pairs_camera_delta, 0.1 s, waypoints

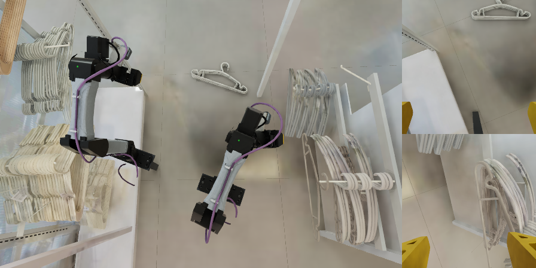R 268 22 886, 76 7 65, 65 -8 -76, 60. L -295 -242 931, 24 -18 95, 93 33 -17, 93. Camera 1543, -6 -27 -96

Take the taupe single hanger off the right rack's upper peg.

R: position x=+32 y=+24 z=-6 rotation rx=-9.4 ry=+20.9 rz=-6.2 grip=-1
